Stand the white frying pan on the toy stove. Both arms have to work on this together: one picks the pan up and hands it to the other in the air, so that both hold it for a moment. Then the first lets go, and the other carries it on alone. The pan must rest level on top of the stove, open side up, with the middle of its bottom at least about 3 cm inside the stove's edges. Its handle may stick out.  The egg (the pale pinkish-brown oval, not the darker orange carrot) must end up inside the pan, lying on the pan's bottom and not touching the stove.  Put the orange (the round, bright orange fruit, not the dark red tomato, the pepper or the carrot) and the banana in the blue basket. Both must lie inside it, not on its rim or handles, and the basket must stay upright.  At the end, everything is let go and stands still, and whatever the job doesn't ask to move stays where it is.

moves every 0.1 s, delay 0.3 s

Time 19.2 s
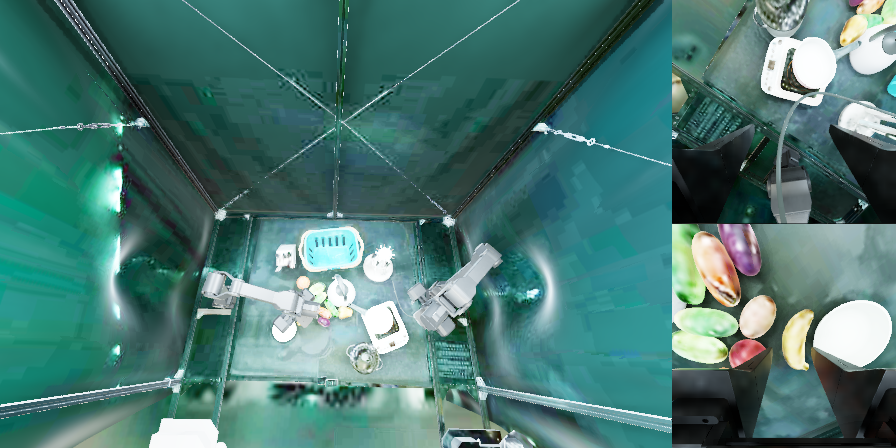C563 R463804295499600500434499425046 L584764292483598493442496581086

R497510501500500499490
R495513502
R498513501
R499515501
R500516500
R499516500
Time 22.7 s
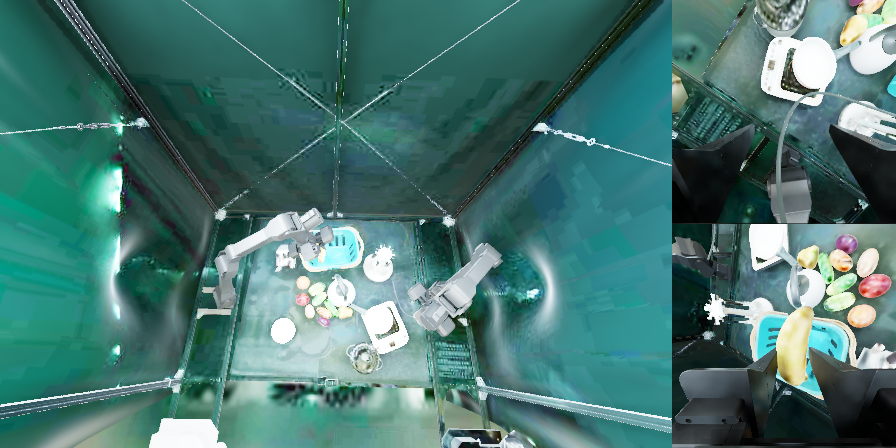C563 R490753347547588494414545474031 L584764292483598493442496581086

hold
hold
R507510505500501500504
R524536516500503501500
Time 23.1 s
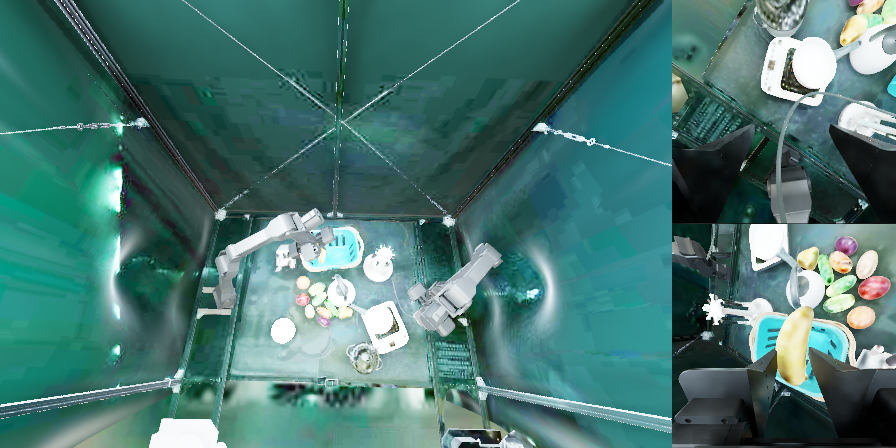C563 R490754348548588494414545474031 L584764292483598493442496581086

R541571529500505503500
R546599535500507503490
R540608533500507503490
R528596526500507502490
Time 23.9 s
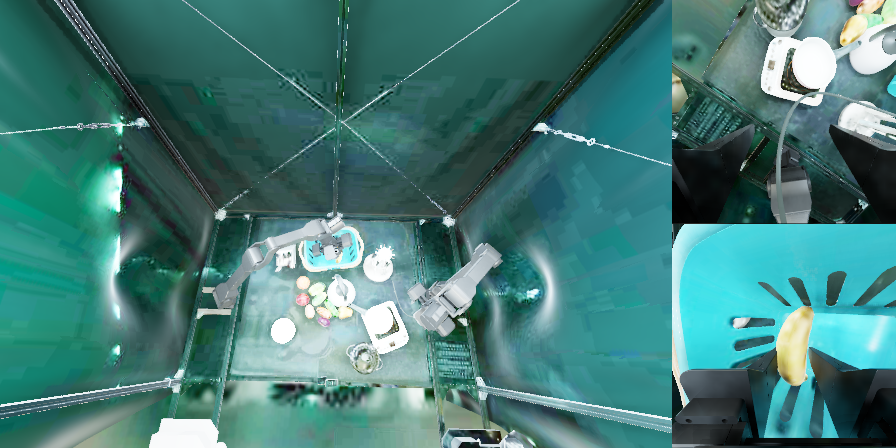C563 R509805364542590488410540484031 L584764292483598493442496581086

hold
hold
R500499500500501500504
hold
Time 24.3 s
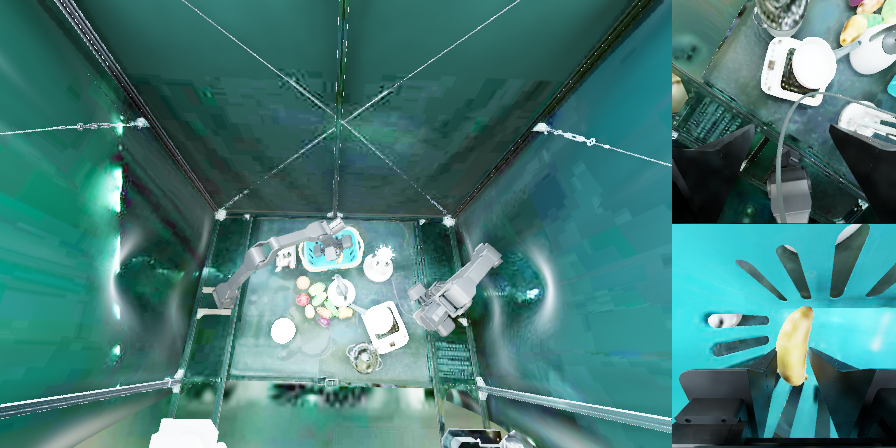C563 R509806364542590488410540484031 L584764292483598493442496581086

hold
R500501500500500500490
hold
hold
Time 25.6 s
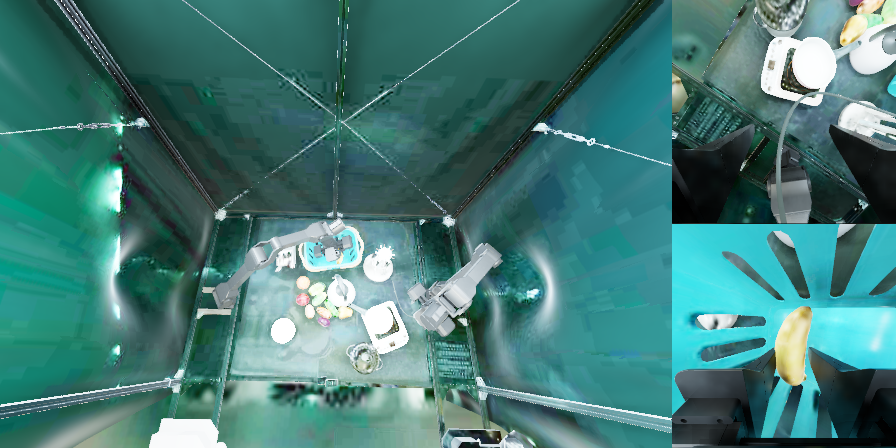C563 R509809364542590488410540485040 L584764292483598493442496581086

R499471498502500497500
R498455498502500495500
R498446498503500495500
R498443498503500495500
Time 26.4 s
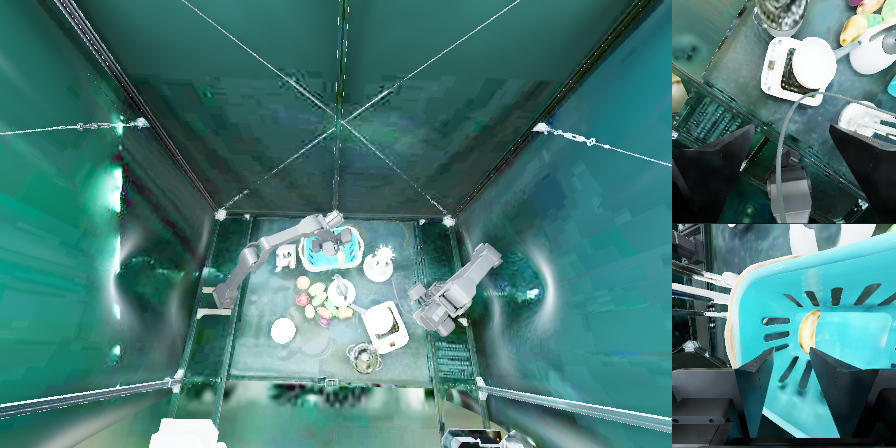C563 R509782363549587492413548487041 L584764292483598493442496581086

R500493500514492499500
R502503502517490498500
R500500502516490497500
R498498501515489496500
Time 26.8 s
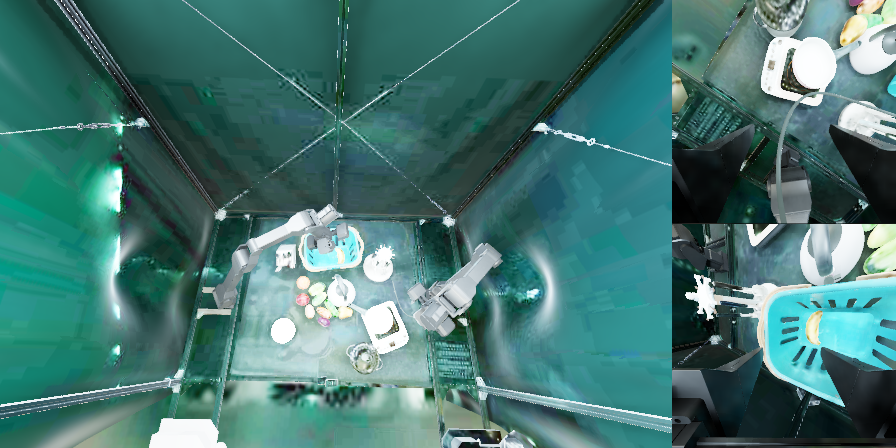C563 R506769362552585500415552488067 L584764292483598493442496581086

R496497500515489495500
R497498500509493496500
R499499500503498499500
hold
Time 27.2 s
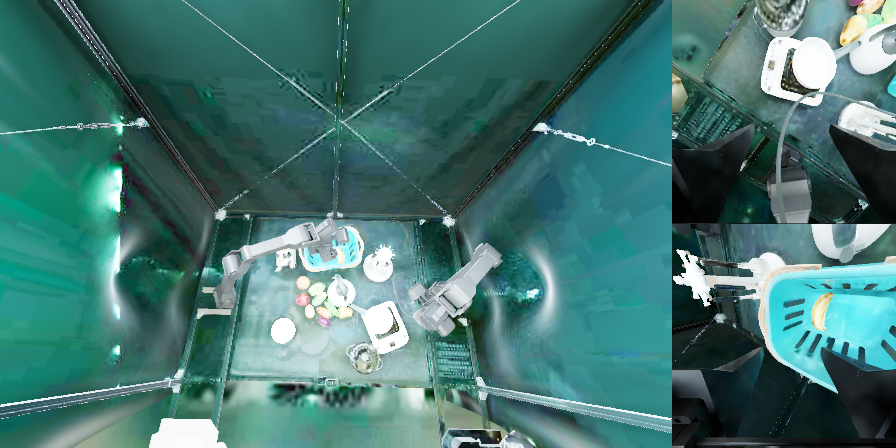C563 R506769362554579530420559489067 L584764292483598493442496581086

hold
hold
hold
R499491496
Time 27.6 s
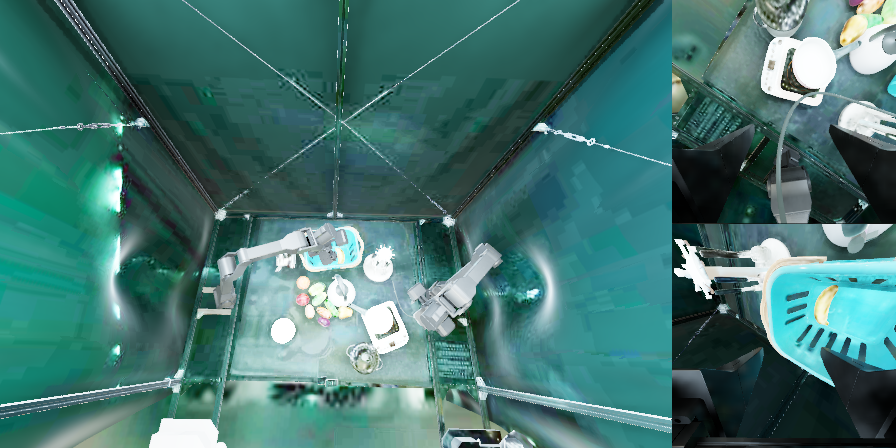C563 R505769362554577533421560489067 L584764292483598493442496581086

R497481493
R493472482501502497500
R491469472502504494500
R489470466503504490500
R488471466503503487500
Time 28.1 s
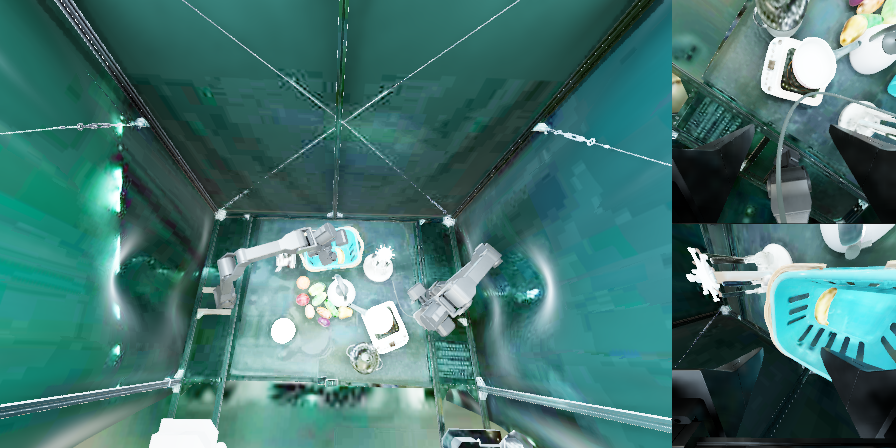C563 R504763359556576533421561491067 L584764292483598493442496581086

R488472466502503485500
R489471465502504485500
R493482480501502491500
R497494494500500497500
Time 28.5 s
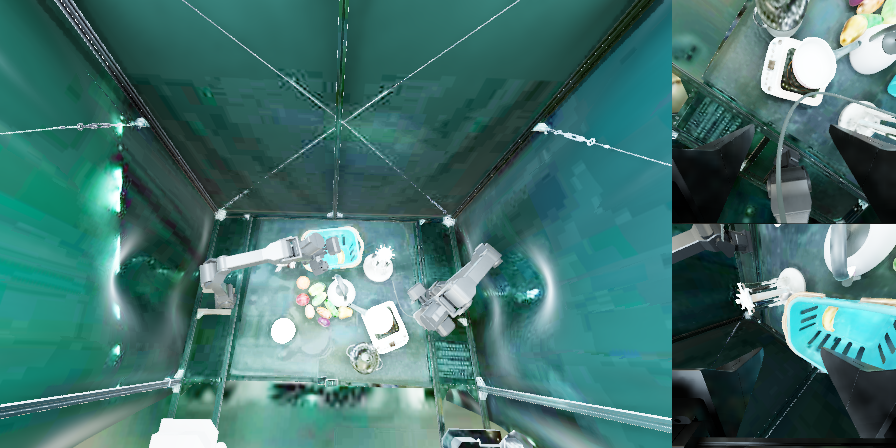C563 R500751345569565532432574497067 L584764292483598493442496581086

R499500502
hold
hold
R495519496499500506500
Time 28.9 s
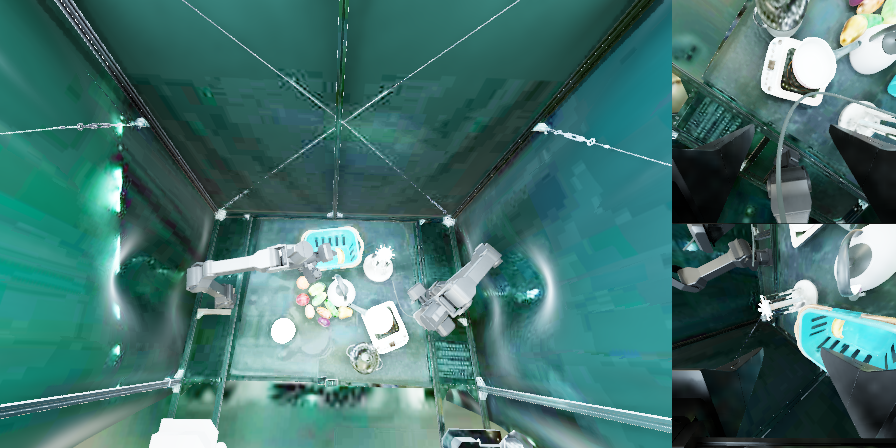C563 R498746340575559531439579499067 L584764292483598493442496581086

R478562484496498521500
R450607472494495539500
R425620468497494549500
R416597474502496546500
R437557485504498531500
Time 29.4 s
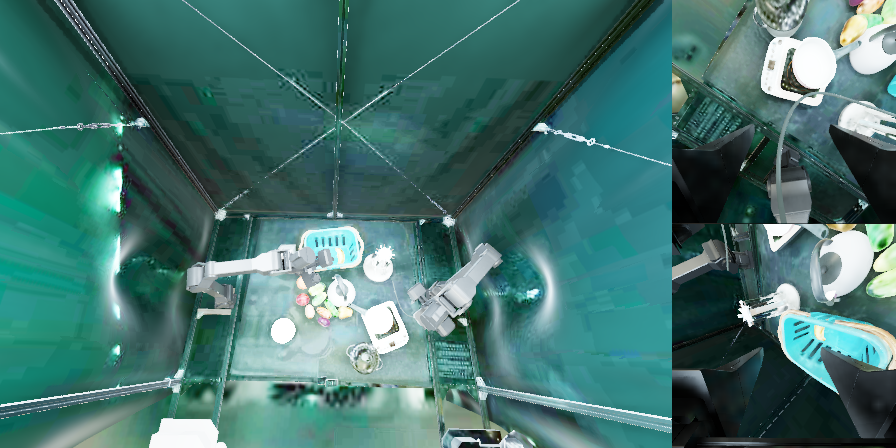C563 R489768334555578530420560494067 L584764292483598493442496581086

R472522495502499513500
R495503500
hold
hold
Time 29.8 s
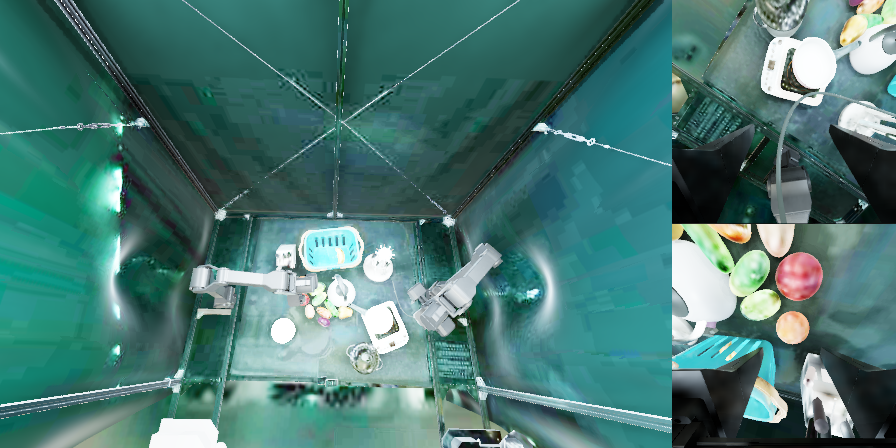C563 R464794327515593534402519492067 L584764292483598493442496581086

hold
R501506502
R502511503
R502515502
R502515502
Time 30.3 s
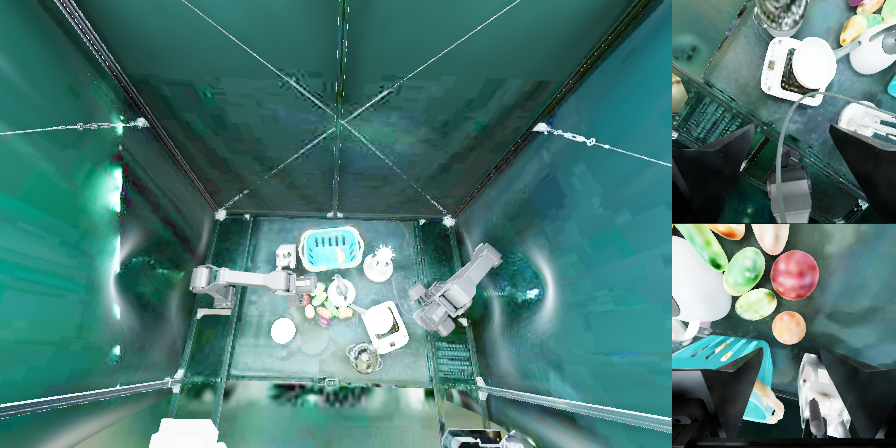C563 R465794327515593534402519491067 L584764292483598493442496581086

R502515503
R501512502
R501512502500500501500
R502513503
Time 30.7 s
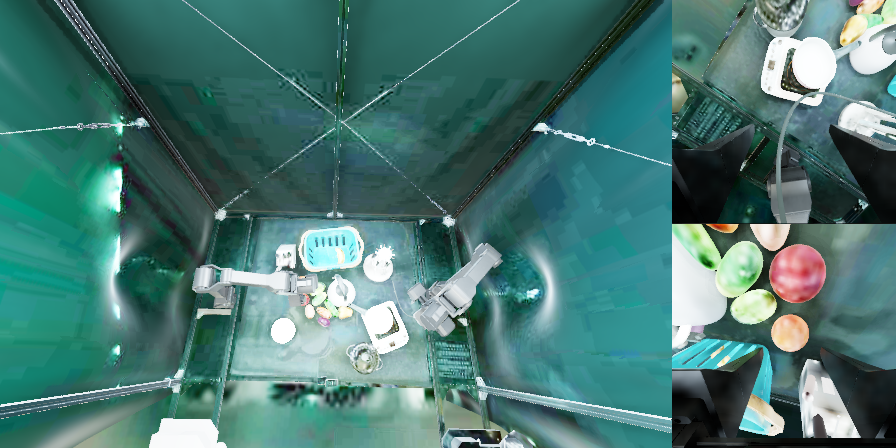C563 R466800328515593534402519491067 L584764292483598493442496581086

R502515503
R502516503
R502516502500501502500
R501512502
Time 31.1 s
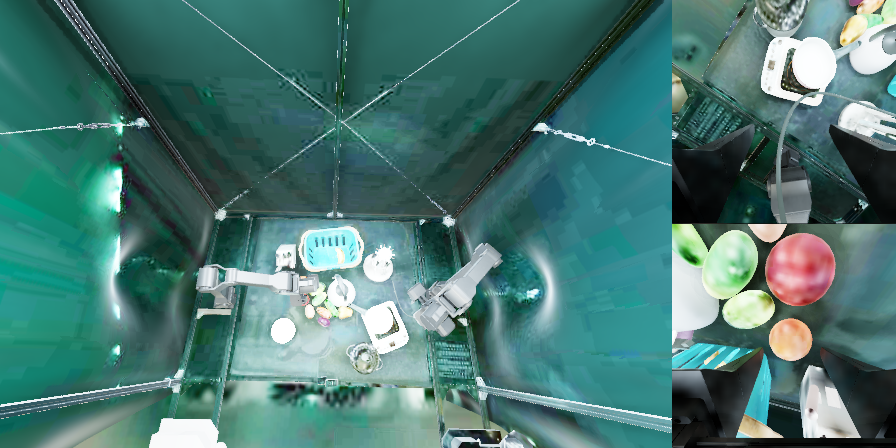C563 R466805329515593534402519491067 L584764292483598493442496581086

R500507501
R500504501
R500503501500500500474
R500502500500500500474
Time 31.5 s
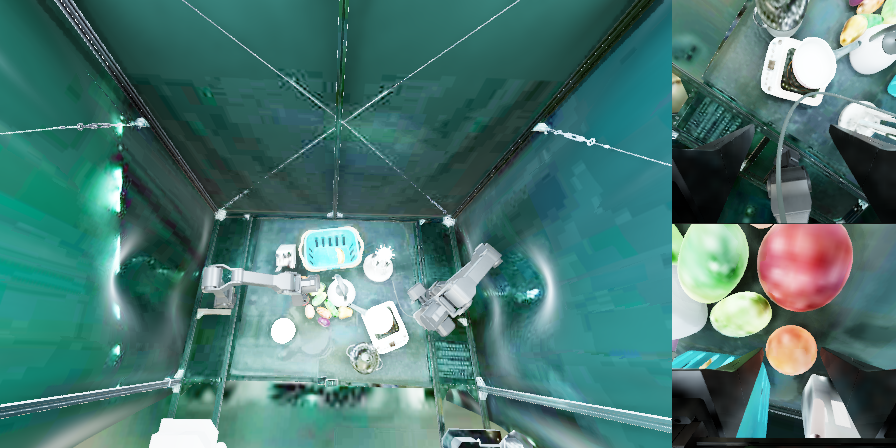C563 R467809330514593534402517492067 L584764292483598493442496581086

R499501499500500500488
R498501500500500501492
R499501500500500501492
R499501499499500500492
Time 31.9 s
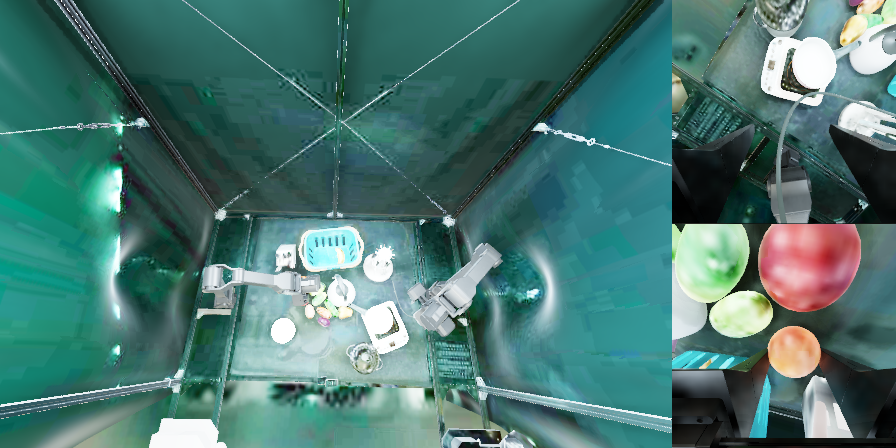C563 R467809330514593534402518492050 L584764292483598493442496581086

R497487497499501500490
R494473495
R495457494501502500490
R495450493500503500490
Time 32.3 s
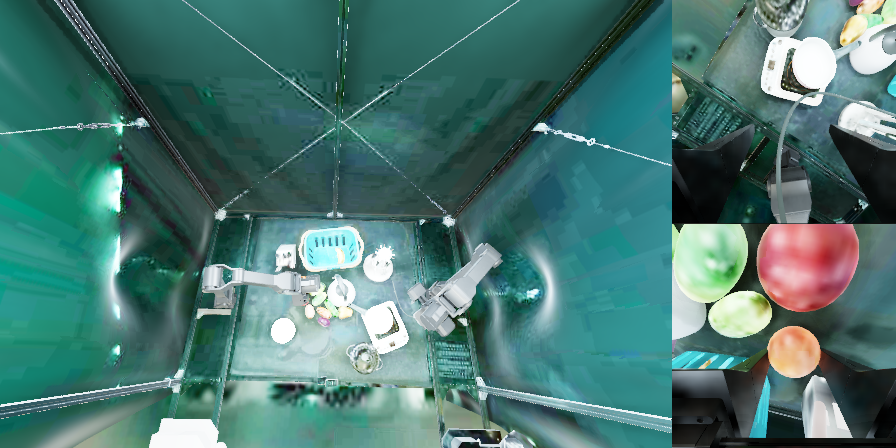C563 R467808330515593534402518492050 L584764292483598493442496581086

R504447499500501500490
R512448505500498500490
R522453512497497498504
R528457516495497496500
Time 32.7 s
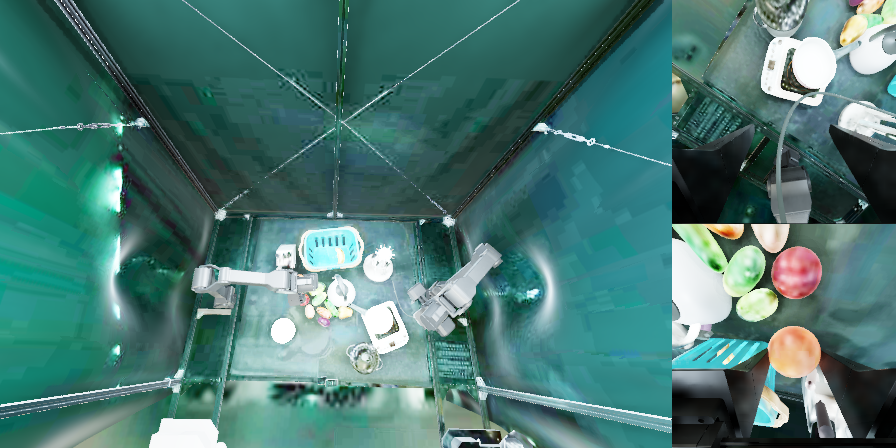C563 R466789328515593533402518494049 L584764292483598493442496581086

R533461518493497495490
R534462518493497495490
R535463519493498494490
R535463520494498494504
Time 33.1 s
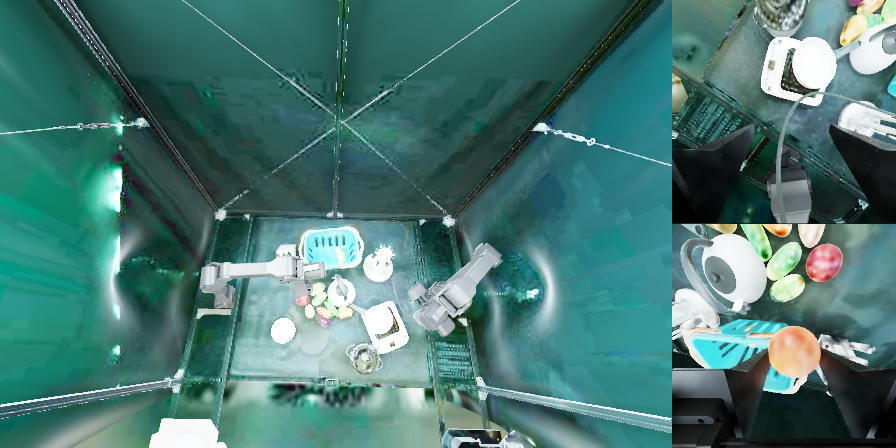C563 R477771334518594529403522489049 L584764292483598493442496581086

R521478512496499496500
R506494504499500498490
R501502499
hold
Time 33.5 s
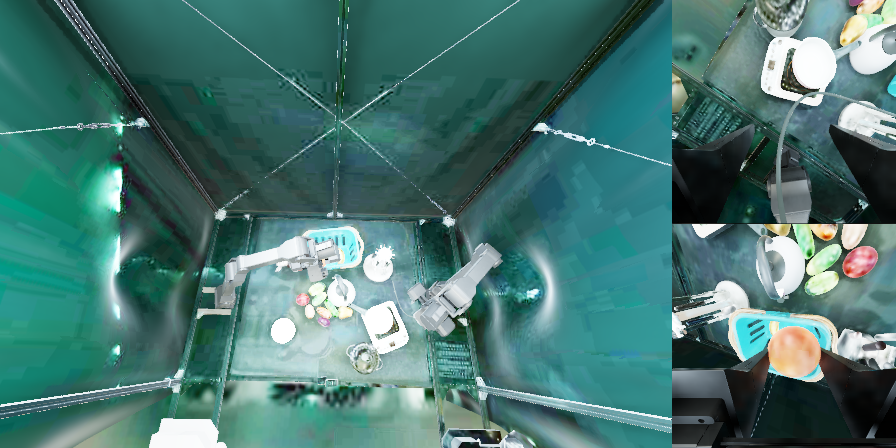C563 R489759341524595522405528484049 L584764292483598493442496581086

R500500500500500501504
hold
R500500500500500500490
hold
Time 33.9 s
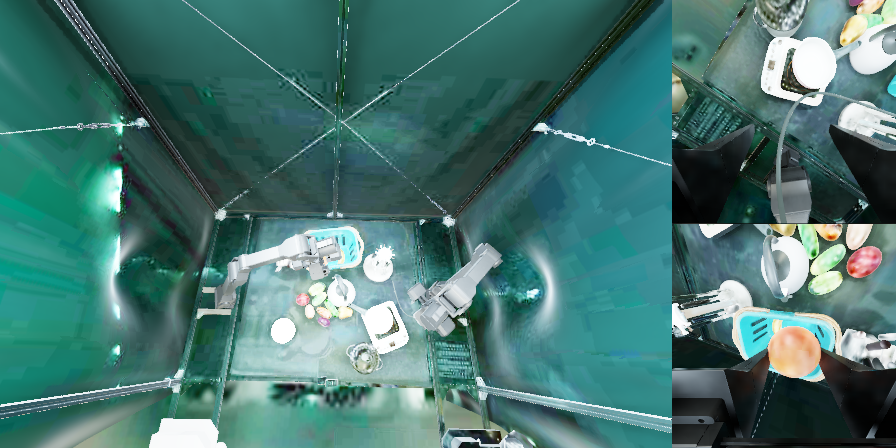C563 R490759341524595521405528484049 L584764292483598493442496581086

hold
R506511506498501501504
R521539522494503502500
R533571541490506502490
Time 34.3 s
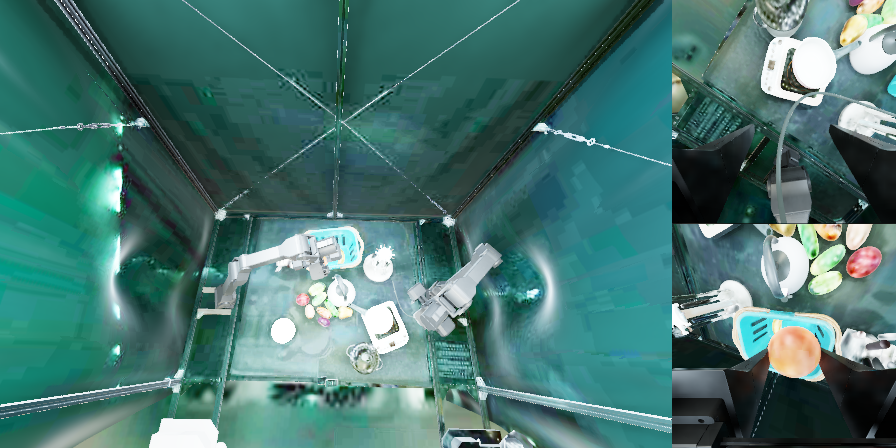C563 R490759341524595521405528484049 L584764292483598493442496581086

R533591554487507501490
R523588552488507499490
R511561536492505498504
R504526514496502498500
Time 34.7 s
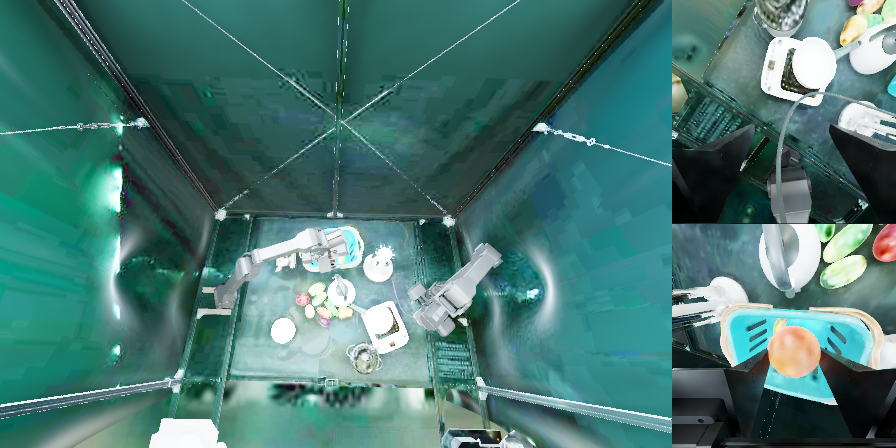C563 R500783355523597508404524487049 L584764292483598493442496581086

R503504501499501499490
hold
hold
R500501500500500500504
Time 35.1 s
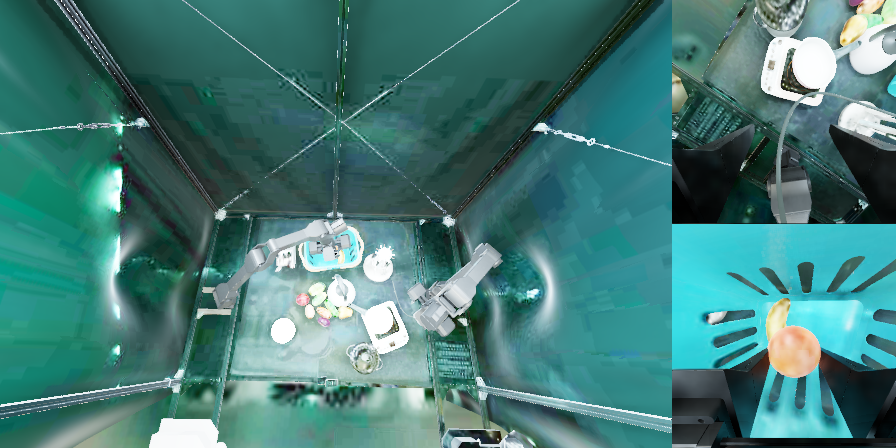C563 R502798364525597500404525489049 L584764292483598493442496581086

hold
R499506501500499502490
R498513501499499503490
R499516502498500504490
